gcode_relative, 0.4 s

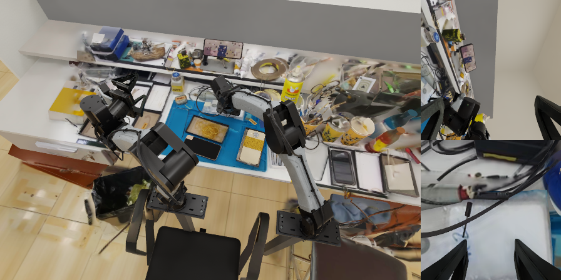R 460 108 30, 55 -4 -84, -5 -100 1, 51. L 279 410 281, 96 -27 0, 0 1 100, 97. Camera -216 69 838, 52 10 -85, 19 -98 0

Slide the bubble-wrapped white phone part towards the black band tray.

T1 G91 G1 X-15.2 Y2.1 Z4.4 A0.4 B-0.6 C-5.4 S51.9
T2 G91 G1 X0.0 Y0.0 Z0.0 A0.0 B0.0 C0.0 S98.2
